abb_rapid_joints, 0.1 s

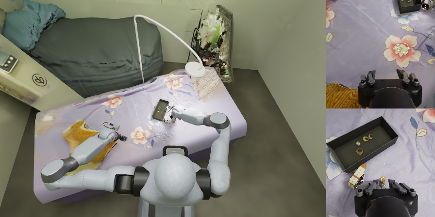R joints 21 76 -88 66 110 -37 22, 633 -37 45, 39 6 -92, 56 -81 18, 27. L joints 58 -2 2 -114 -79 42 -5, 390 363 117, 34 -16 -93, -42 -91 0, 61. Camera -123 40 1439, 51 1 -86, 3 -100 1
T_ROB_R: MoveAbsJ [20.6,75.6,-87.8,66.3,110.3,-37.1,22.4], vmax, fine, tool0;
T_ROB_R: g_MoveTo 27.4;
T_ROB_L: MoveAbsJ [58.2,-1.8,1.6,-113.5,-79.1,42.1,-5.4], vmax, fine, tool0;
T_ROB_L: g_MoveTo 60.8;

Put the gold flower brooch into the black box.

T_ROB_R: MoveAbsJ [19.5,76.7,-88.3,64.1,109.3,-36.6,21.1], vmax, fine, tool0;
T_ROB_L: g_MoveTo 62.2;
